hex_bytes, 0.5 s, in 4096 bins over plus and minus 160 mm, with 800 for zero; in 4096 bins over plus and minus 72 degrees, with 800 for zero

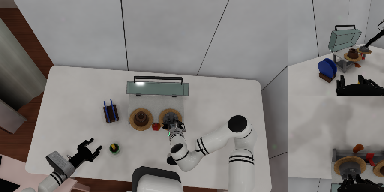R 134 1124 355, 0 79 61, -100 1 0, 15. L -207 1121 244, 59 38 71, 77 0 -64, 45. Camera 1284, 1 92 39, 100 -1 0

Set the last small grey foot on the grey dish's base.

8287F9834800800800CFC80080080080080080048F
